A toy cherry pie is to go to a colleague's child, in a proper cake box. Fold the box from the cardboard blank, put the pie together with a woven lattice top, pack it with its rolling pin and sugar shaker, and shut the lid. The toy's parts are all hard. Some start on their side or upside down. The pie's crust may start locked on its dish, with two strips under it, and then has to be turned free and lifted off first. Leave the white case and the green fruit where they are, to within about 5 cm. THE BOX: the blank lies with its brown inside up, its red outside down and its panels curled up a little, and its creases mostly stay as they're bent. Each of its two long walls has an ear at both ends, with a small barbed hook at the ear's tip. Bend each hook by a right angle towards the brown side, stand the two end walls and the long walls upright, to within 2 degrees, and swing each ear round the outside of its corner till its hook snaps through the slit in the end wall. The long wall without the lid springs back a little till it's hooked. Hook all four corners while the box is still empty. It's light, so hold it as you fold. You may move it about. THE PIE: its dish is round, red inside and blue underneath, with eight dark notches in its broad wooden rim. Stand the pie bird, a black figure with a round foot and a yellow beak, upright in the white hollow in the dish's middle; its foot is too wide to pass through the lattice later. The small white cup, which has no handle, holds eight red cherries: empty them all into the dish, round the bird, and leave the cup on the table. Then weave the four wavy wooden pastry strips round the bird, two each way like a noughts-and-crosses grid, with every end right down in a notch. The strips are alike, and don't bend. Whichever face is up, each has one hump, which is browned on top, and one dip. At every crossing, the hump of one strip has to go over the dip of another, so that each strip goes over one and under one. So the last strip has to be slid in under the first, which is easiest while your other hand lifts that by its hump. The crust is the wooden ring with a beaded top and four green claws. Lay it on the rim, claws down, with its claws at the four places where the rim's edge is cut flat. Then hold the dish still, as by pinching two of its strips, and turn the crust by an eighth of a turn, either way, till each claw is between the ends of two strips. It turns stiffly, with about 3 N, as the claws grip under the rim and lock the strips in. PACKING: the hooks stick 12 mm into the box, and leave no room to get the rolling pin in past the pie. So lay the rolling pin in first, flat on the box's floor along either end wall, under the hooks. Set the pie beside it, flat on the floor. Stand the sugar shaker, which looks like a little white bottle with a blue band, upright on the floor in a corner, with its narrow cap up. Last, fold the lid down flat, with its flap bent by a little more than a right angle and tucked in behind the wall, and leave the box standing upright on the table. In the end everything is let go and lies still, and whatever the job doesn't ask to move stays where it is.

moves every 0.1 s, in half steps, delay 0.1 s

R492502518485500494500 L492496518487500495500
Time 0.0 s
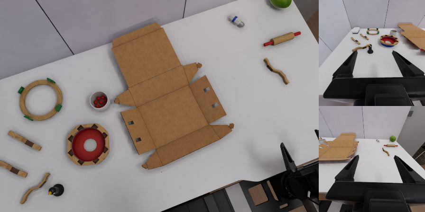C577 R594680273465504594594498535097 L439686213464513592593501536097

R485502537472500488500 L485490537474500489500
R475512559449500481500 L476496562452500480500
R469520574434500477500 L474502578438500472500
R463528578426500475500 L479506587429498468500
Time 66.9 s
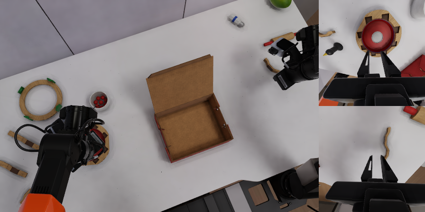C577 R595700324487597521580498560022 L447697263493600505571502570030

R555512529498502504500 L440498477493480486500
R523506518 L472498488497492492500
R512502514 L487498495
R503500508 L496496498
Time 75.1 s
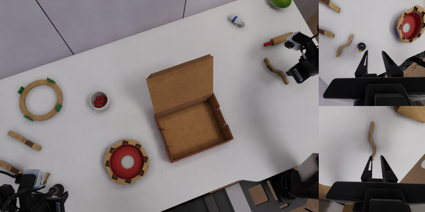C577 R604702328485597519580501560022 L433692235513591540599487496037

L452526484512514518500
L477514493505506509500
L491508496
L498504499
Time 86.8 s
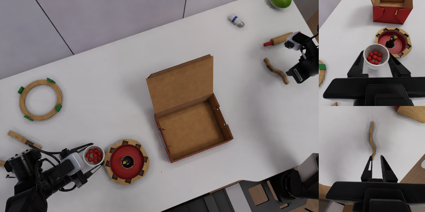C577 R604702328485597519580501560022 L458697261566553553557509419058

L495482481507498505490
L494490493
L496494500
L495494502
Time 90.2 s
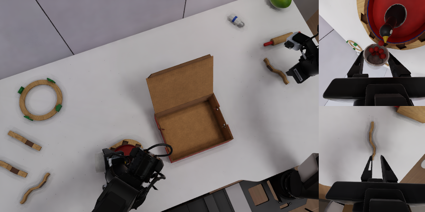C577 R604702328485597519580501560022 L462697258448575542503550414058

L513504501495502528490
L512504503495502522490
L510506502496502516490
L507504503497502507490
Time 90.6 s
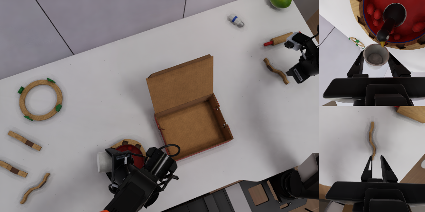C577 R604702328485597519580501560022 L463697258437566540495548412058

L506502502
hold
hold
hold
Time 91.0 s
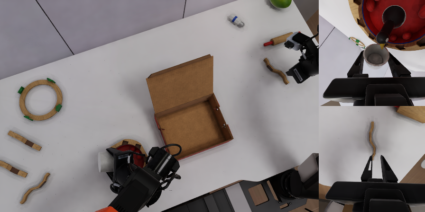C577 R604702328485597519580501560022 L463697258436566540494547412058

hold
hold
hold
hold
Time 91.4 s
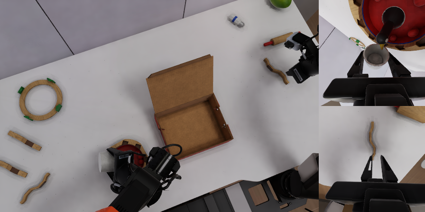C577 R604702328485597519580501560022 L464697258436566540493547412058

hold
hold
hold
hold
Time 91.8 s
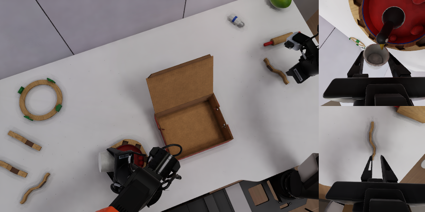C577 R604702328485597519580501560022 L464697258436565540493547412058

hold
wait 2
L496500498502500484490
L492500499504500465490
L484492498509496443490
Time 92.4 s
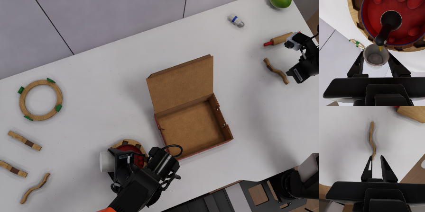C577 R604702328485597519580501560022 L464699258440570540495546411058

L479484498512494429490
L475476498516494426490
L473474497516494426490
L471476497515494428490
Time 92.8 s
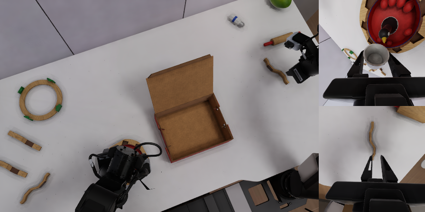C577 R604702328485597519580501560022 L464699258479589542518545413058

L468478498514492430490
L470482500511492431490
L471488501509492432490
L473500534509490443490
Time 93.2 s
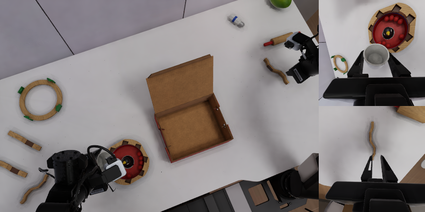C577 R604702328485597519580501560022 L462695258526584548540536416058

L470510566509486454490
L480524589505490457490
L486532596503494458490
L487538599502496460490
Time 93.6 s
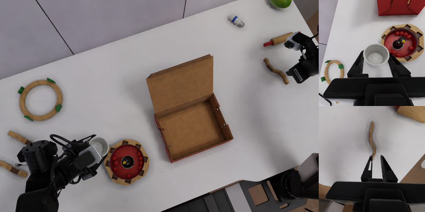C577 R604702328485597519580501560022 L460694270549567556555526421058

L487540599499498461490
L490542598499500461490
L491542600498502462490
L490544596498506462490
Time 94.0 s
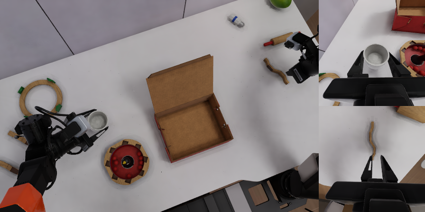C577 R604702328485597519580501560022 L459697290565549558561512421058

L490544596498506462490
L490552565497504477490
L493558532496504490490
L497544507496502494490
